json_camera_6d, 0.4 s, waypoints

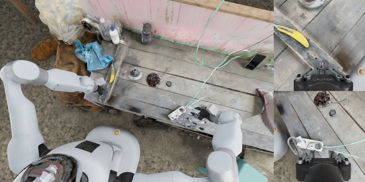R 386 135 1092, -28 -6 96, 72 -67 17, 42. L -249 0 1246, 19 13 97, 41 89 -20, 11. Camera 1246, 0 -23 -97
{"right": {"position": [0.386, 0.135, 1.092], "rotation": [-0.633, -0.738, -0.235, 0.721, -0.672, 0.168], "gripper": 0.042}, "left": {"position": [-0.249, 0.000, 1.246], "rotation": [0.891, -0.441, -0.112, 0.414, 0.888, -0.203], "gripper": 0.011}}

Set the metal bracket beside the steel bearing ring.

{"right": {"position": [0.417, 0.187, 1.101], "rotation": [-0.732, -0.621, -0.282, 0.593, -0.784, 0.186], "gripper": 0.043}, "left": {"position": [-0.248, -0.002, 1.246], "rotation": [0.891, -0.441, -0.113, 0.414, 0.888, -0.203], "gripper": 0.021}}
